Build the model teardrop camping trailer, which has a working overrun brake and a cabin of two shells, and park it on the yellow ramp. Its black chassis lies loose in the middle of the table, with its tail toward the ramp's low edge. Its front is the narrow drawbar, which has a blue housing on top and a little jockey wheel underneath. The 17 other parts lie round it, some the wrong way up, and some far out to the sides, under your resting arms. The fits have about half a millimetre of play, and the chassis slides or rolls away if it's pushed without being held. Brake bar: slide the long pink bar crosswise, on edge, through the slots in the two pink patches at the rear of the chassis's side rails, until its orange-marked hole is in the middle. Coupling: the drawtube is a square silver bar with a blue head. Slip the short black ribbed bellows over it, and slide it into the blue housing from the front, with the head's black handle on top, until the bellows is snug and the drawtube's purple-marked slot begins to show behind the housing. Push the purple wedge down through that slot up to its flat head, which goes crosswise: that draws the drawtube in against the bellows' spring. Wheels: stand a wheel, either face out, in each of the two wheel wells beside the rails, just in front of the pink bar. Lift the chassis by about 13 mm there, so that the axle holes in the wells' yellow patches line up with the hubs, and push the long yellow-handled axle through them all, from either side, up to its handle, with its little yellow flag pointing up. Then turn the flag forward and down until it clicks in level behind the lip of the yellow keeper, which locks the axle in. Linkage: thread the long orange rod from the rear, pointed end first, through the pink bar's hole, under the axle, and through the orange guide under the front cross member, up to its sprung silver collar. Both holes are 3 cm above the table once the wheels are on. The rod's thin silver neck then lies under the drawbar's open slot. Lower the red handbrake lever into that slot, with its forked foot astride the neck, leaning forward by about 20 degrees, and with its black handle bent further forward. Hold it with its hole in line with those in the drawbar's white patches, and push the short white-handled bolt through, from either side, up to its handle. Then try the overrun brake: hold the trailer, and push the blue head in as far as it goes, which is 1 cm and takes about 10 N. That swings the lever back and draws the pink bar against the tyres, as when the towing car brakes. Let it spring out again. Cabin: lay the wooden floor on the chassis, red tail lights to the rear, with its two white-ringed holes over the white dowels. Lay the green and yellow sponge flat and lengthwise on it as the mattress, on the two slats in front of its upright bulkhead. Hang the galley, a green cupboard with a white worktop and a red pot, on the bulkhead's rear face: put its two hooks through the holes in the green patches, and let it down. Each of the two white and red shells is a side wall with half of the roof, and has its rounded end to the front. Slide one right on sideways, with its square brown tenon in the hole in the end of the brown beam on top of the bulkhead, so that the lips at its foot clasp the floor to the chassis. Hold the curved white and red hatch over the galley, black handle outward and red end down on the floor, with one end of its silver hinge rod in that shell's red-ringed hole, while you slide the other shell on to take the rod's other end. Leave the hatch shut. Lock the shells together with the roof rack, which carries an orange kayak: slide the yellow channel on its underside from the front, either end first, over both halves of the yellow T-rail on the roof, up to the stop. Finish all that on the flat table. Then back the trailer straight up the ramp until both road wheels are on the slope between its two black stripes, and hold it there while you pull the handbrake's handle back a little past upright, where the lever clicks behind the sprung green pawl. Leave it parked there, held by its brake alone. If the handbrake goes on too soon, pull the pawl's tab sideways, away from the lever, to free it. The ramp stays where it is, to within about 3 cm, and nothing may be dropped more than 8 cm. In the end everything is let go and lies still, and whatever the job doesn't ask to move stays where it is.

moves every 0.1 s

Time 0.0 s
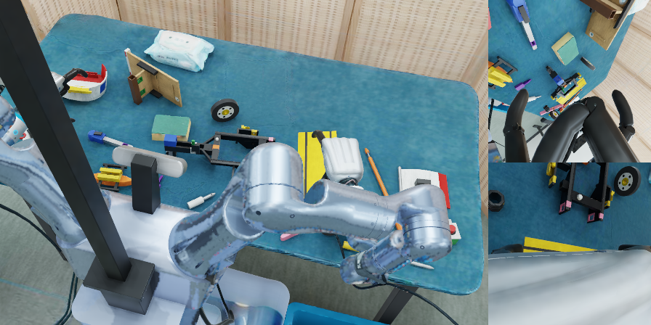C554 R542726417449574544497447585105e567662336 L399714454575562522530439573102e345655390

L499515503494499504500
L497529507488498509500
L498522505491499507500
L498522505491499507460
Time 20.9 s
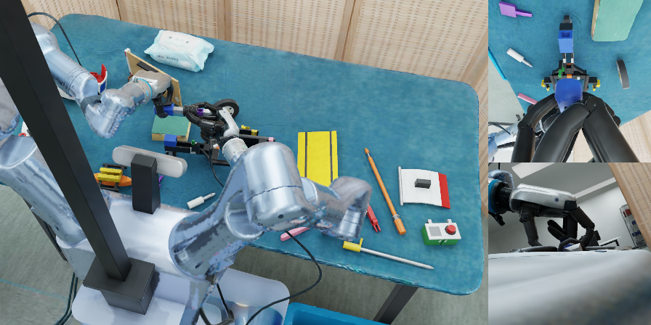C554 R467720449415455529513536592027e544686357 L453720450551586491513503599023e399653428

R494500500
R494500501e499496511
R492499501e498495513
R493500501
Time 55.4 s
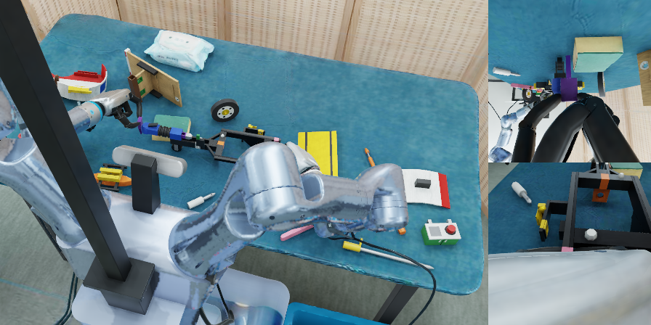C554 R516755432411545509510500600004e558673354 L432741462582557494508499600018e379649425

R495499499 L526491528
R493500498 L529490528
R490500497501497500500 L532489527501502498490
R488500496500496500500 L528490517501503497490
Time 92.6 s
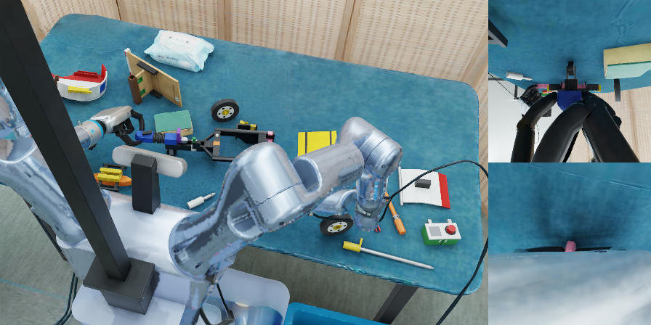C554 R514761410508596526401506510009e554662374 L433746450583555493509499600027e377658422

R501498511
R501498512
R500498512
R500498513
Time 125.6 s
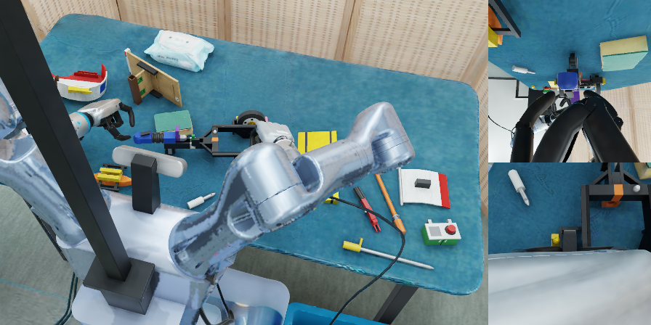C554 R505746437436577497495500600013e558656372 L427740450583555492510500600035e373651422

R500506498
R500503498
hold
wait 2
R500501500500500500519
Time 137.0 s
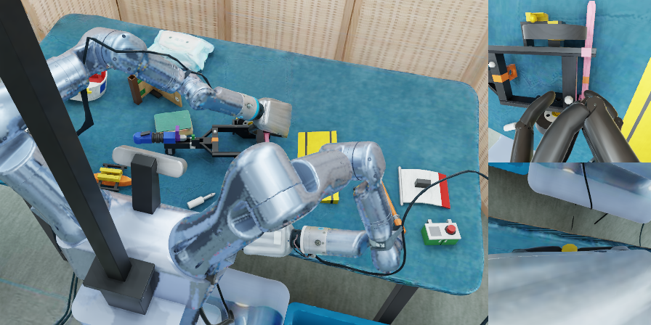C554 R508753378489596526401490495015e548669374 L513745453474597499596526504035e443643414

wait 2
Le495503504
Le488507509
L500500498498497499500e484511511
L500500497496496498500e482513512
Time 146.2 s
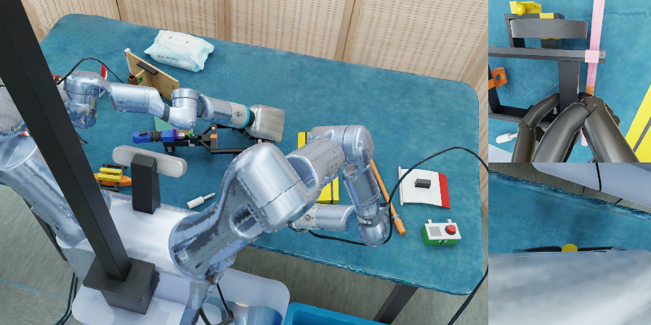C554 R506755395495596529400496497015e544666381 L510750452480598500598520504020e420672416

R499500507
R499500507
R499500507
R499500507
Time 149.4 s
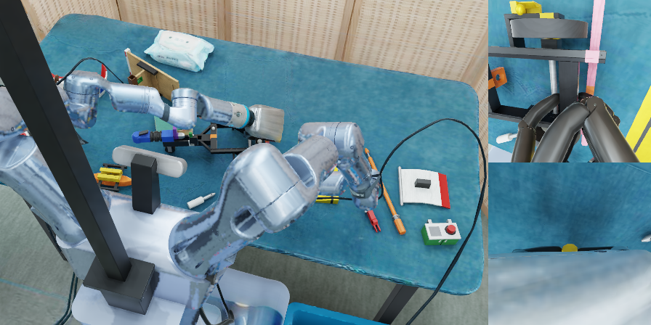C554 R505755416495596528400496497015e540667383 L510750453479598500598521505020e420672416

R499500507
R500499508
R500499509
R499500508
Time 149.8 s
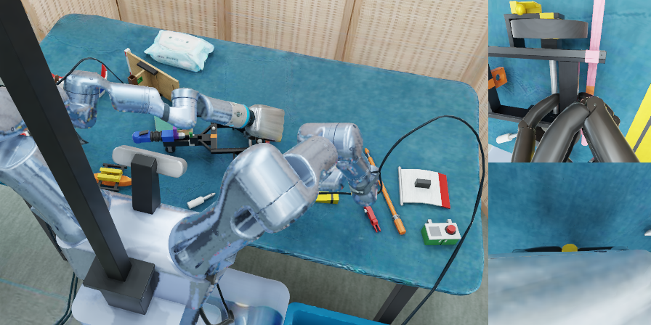C554 R505754418495596528400496497015e540667383 L510750453479598500598521505020e420672416

R499500508
R500499508
R500500500 L501500498
R500500500
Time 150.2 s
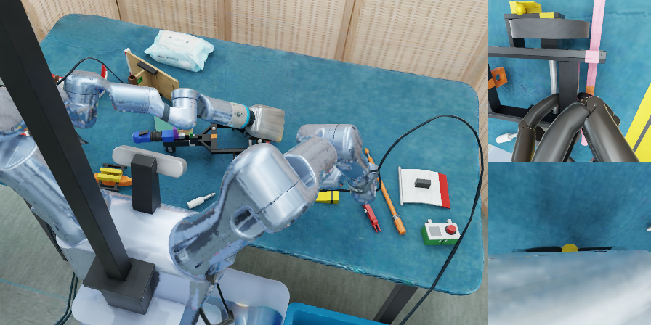C554 R505754420495596529400496497015e539668383 L511750452480598500598520504020e420672416

hold
hold
hold
hold
R499501502500500499490
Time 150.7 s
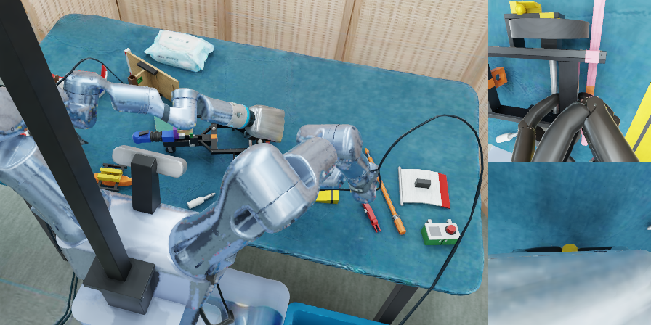C554 R505754420495596529400496497015e539668383 L511750452480598500598520504020e420672416

R499501505501500498490
R499501505
R500500506
R500500508
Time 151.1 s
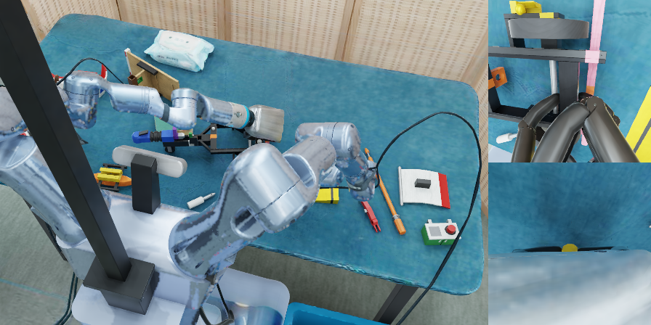C554 R505755422497595530400497497015e539667384 L510750452479598500598521505020e420672416

R500500509
R499500508
R499500508
R500500508
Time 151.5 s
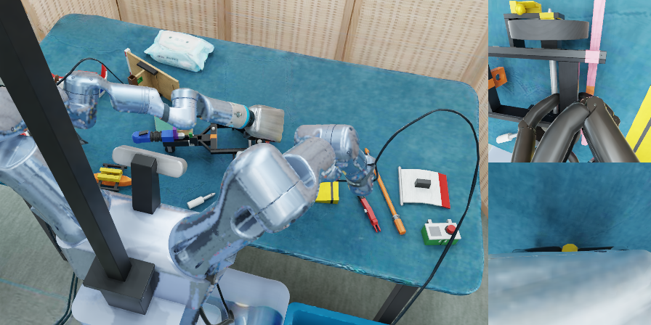C554 R505755425497595530400498497015e538668383 L510750452479598500598521505020e420672416

R500500504
R500500502
hold
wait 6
R500499502500500493490
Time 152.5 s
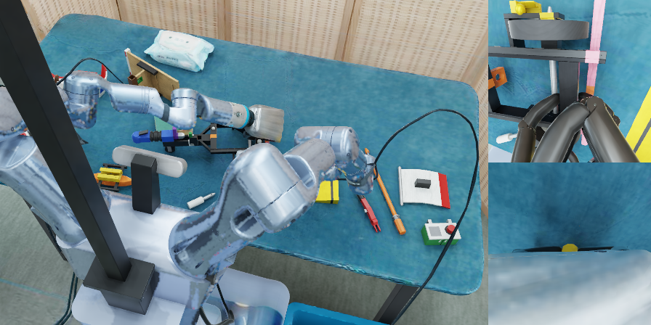C554 R505755426498595530400499497015e537667384 L510750452479598500598521505020e420672416

R499499501499500486490
R499499501498500483490
R499499501499500483490
R499499501500500484490
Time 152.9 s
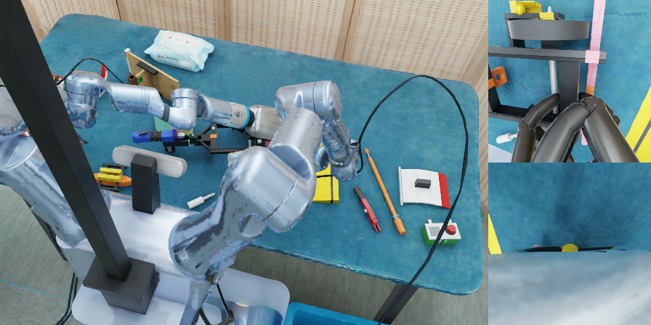C554 R505755425520594529402522496015e528652395 L510750452479598500598521505020e420672416

R499499501500500484490 Le502494504
R499499501500500483490 Le502493504
R499499502501500483490
R499499502501500483490
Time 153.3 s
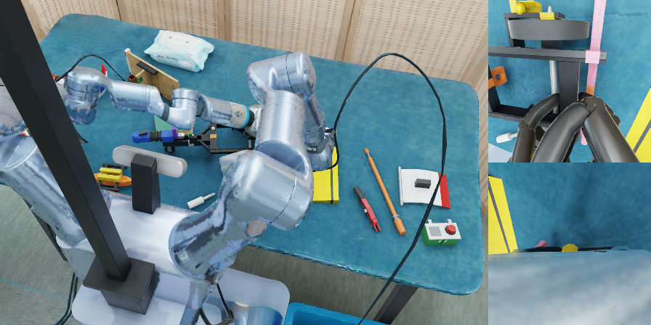C554 R505754425541586530410544497015e516642399 L510750452479598500598521505020e421670417

R499499501501500483490
R499499501501500483490
R499499502501500484490
R499499502501500484490
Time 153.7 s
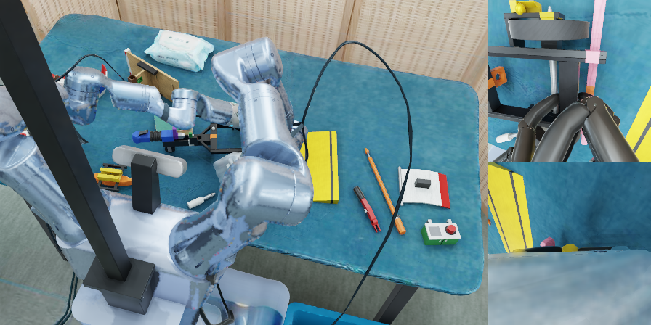C554 R505754425560574530423564498015e501636399 L510750452479598500598521505020e421670417

R499499502501500483490
R499499502501500483490
R499499502501499483490 Le502494503
R499499502501499483490 L500501500499500500490e505490505
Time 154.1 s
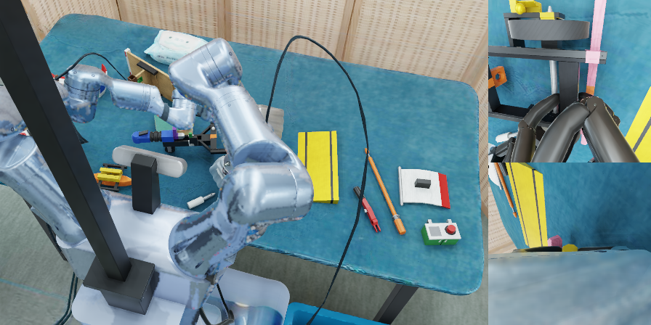C554 R505754425576557530440580499015e485634395 L510750452480598499598520505020e421669418

R499499502501499483490 L500501501498501501490
R499499502500499490490
R499500502500499497490
R499500502
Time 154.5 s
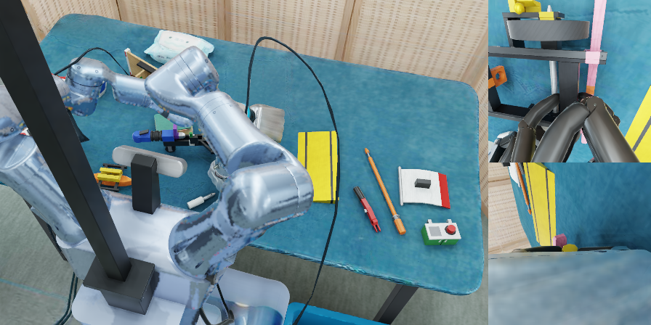C554 R505754425582548530450587499015e476635391 L511750452479598497598521504020e423666419

R499500502
R499500502
R499500502
R499499502
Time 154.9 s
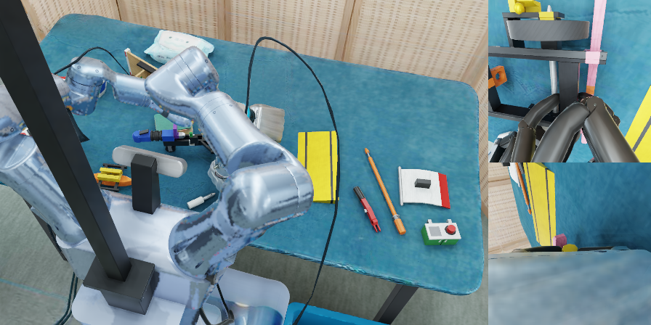C554 R505754425582548530450587499015e476635391 L511750452479598498598521504020e423666419

R499499502
R499500499
R499500497
R498500494 L499500497500501500490
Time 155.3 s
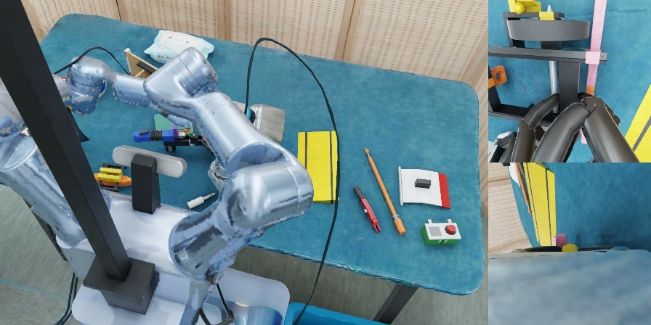C554 R505754425582548530450587499015e475635391 L511750452479598497598521503020e423666419

R497500491500501500490 L499500494500502500490
R496500488500503500490 L499501490500503500490
R496500487499504500490 L499501489500504501490
R497500491 L498501493
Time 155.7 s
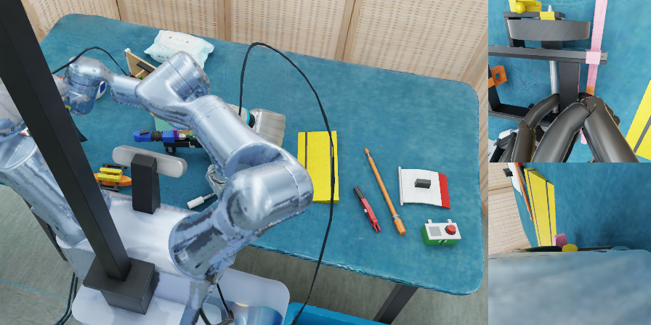C554 R503754421584548527450587501015e472636389 L511750448479598498598521499020e421666419

R497500492500502500490 L498500494500502500490
R498500491 L499500494
R498500492499502500490e498498499 L499500494500502500490
R498500493e501497501 L499501496e501496502
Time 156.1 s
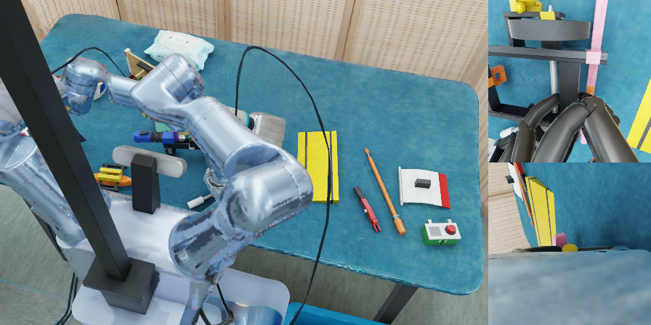C554 R502754419584548525450586503015e470636388 L511751445479598498598521497020e420666420

R498501493500502500490 L499500495500502500490
R499501492500502500490 L500500495501503501490
R499500493499502500490 L500500495501503501490
R500500494 L500500497
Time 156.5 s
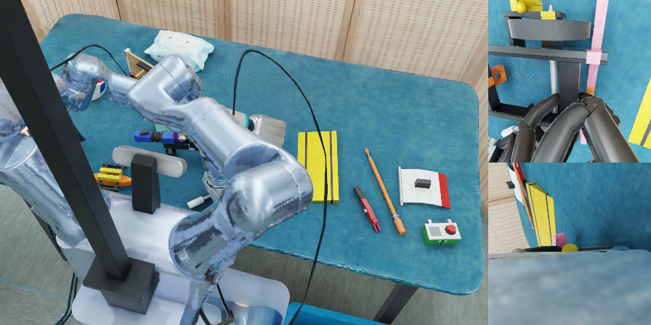C554 R502754417585548523450586504015e470635387 L511751443478598499597521494020e421665420

R500501496
R501501497
R501501497
R501501497
R501501497
R501501497
R501501497
R500500498500500500519
R500500499500500500519
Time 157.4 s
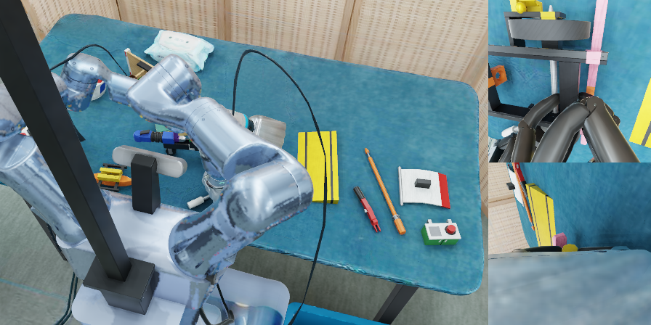C554 R502754417585548523450586504018e469635387 L511751443478598500597522493020e421665420

R500500499499500500514
hold
R496497498
R492494497
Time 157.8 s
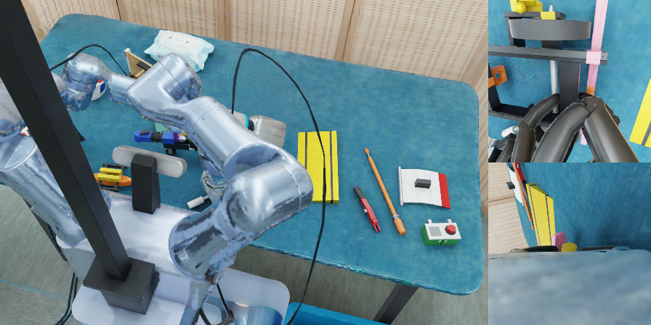C554 R500753417584549523449586503022e469634387 L511751443478598500597522493020e421665420

R486487496
R483482494
R490486492497493502500
R500491490494486504500
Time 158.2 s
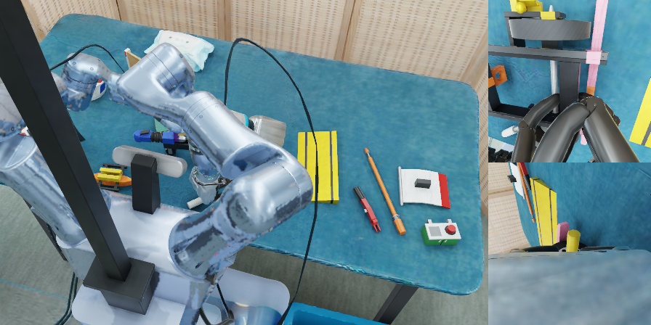C554 R495748415582551528448585497023e469627385 L511751443478598500597522493020e421665420

R508496487493484505512
R507497488494483505512
R508498487494483505507
R508499488494483504500
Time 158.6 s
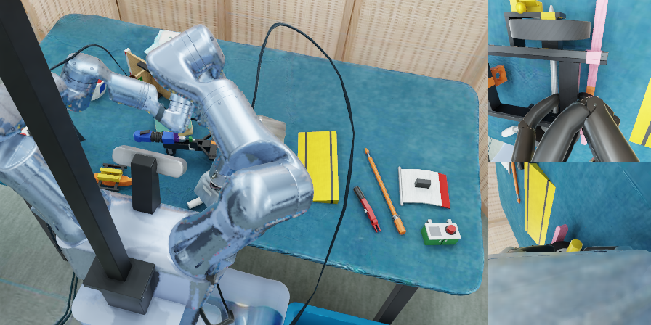C554 R497747410569559542446581476031e480624392 L511751443478598500597522493020e421665420

R509499488495482504500
R510499488496481504500
R512499487497482503500
R513500488497482502500
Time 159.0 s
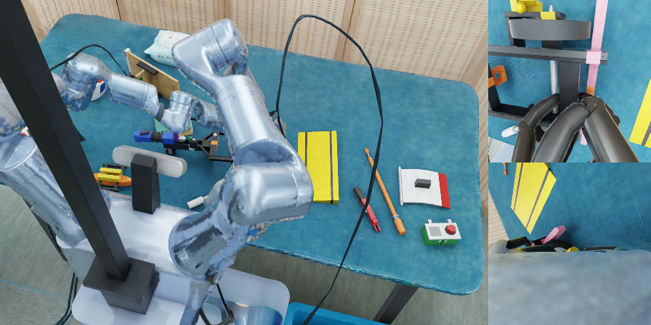C554 R501747406552564556451576458031e489625396 L511751443478598500597522493020e421665420

R514500488497482501500
R515500489498481501500
R516501489498481500500
R518502489498482499500
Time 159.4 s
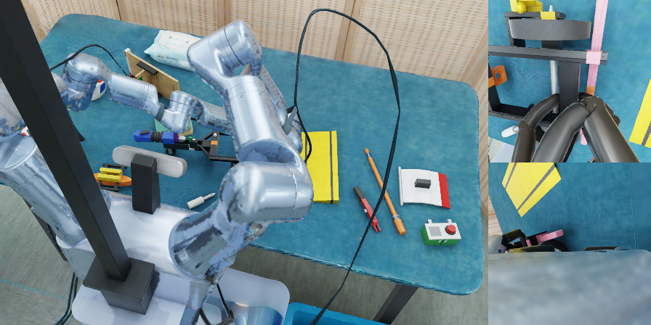C554 R507747402534566567465575444031e494627398 L511751443478598500597522493020e421665420

R519502489499482499500e515504504
R520502489499481498500e515504503
R521502491499483497500
R519502493500486497500
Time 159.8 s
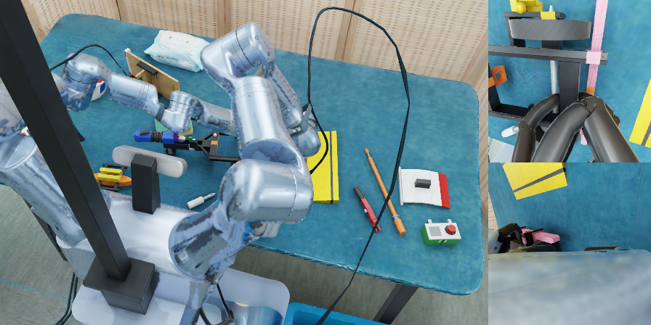C554 R514748398517566574483575437031e499629399 L511751443478598500597522493020e421665420

R516503493500489497500
R513503494500491497500
R511502495499493498500
R510501496499495498500
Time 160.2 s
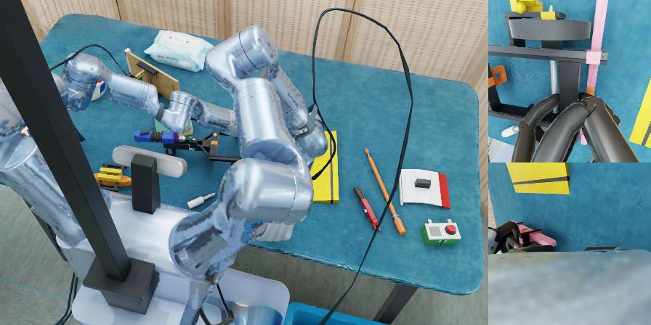C554 R518748397509565575493576435031e500631399 L511751443478598500597522493020e421665420

R508501497500495498500
R508501496500495498500
R509501496500496498500
R508501496499496498500
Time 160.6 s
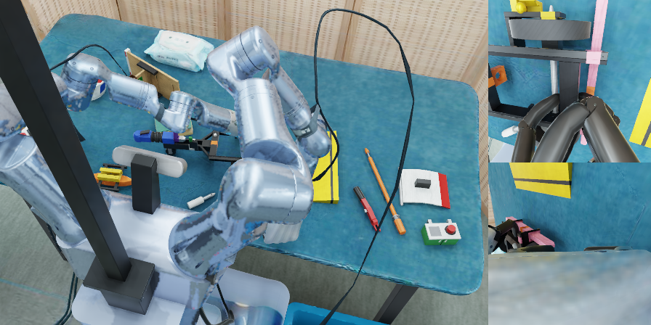C554 R521749396505565576499576435031e501631400 L511751443478598500597522493020e421665420

R505501497
R503501499
R501500499
hold
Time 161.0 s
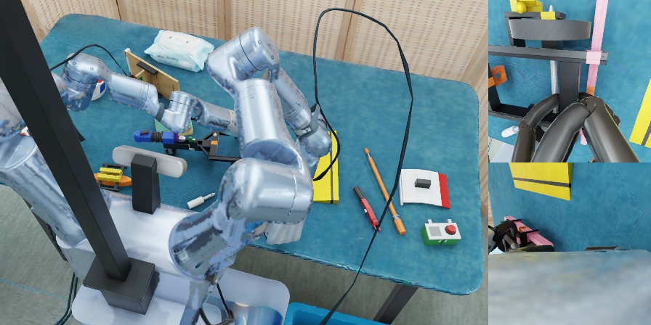C554 R522749396504565576501576435031e501632400 L511751443478598500597522493020e421665420

R501500498
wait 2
R511501496500493497500
R522503494500485495500
R529505493500482492500
R529505495500482492500
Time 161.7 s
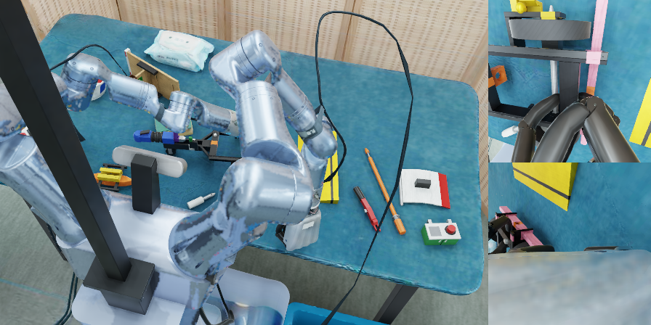C554 R530750394493565576520575437031e501634400 L511751443478598500597522493020e421665420

R529504496500483491500
R530504496499483491500
R530504496499484491500
R531504496499483490500
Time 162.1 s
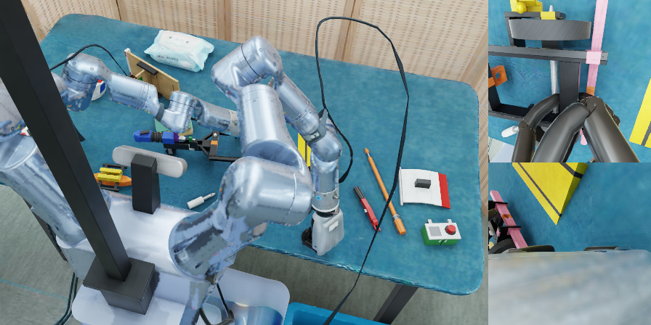C554 R541752392482568572544570445032e502637400 L511751443478598500597522493020e421665420

R531504497499484489500
R531503498499485489500
R531502499498485489500
R532502499498485488500
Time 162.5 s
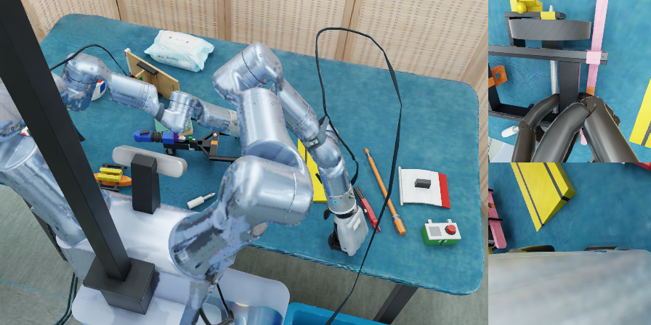C554 R553753391476573565567561457032e502641400 L511751443478598500597522493020e421665420

R531502499497485488500e503509500
R531501499498487488500e496516498
R529501500497486489500
R531500500497487488500
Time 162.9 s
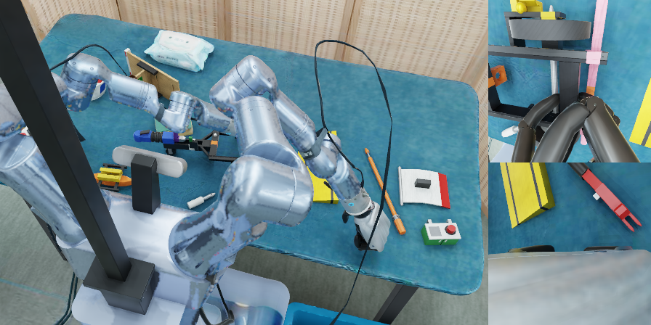C554 R566753390476579556584546470032e499648398 L511751443478598500597522493020e421665420

R529500501496485488500
R528500502496485488500
R527499503496485488500
R526500501495485488500
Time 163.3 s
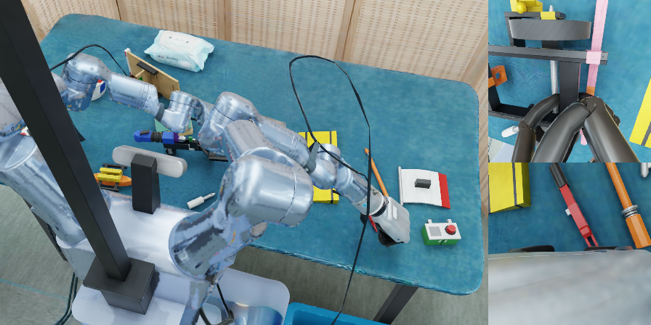C554 R577753391479587545595529487032e492663392 L511751443478598500597522493020e421665420

R526500501494486488500e498520489
R526499501494487488500e506510496
R516499502499494492500
R513500502500496494500
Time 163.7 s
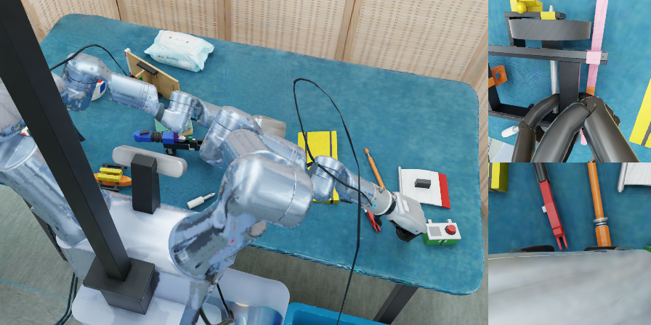C554 R586752391485593534599515503032e493668390 L511751443478598500597522493020e421665420

R514501501498494493500
R516500503500495493500
R510500502502498495500
R508501503502499496500
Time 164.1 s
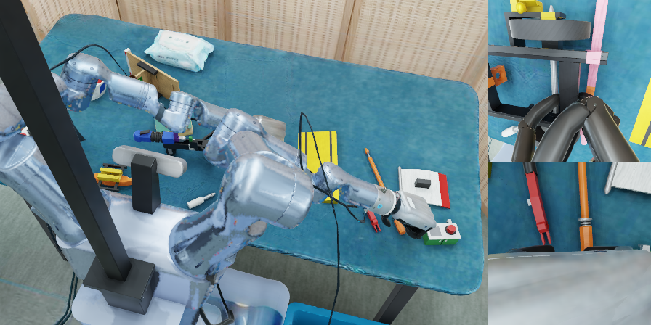C554 R591752391490595528599507511032e495669389 L511751443478598500597522493020e421665420

R507502502500497496500
R506502503500497497500
R506501502500498497500
R506502502499497497500
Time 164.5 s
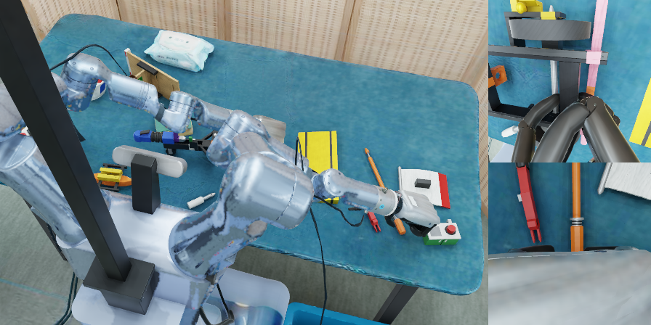C554 R594753391493597525599502517032e497670389 L511751443478598500597522493020e421665420

R507502502500497497500
R505502501499498497500
R502501500
hold
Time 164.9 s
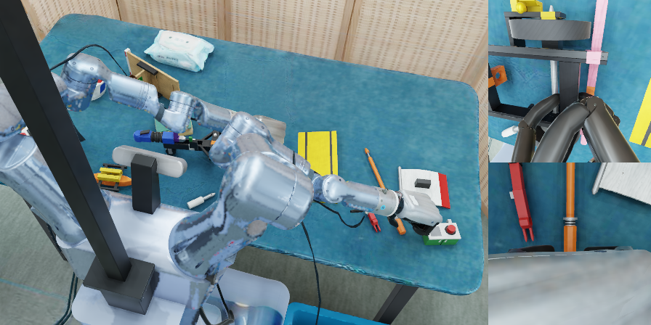C554 R595753392496597524598499519032e498671389 L511751443478598500597522493020e421665420

hold
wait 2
R500509503
R499517505
R499517506
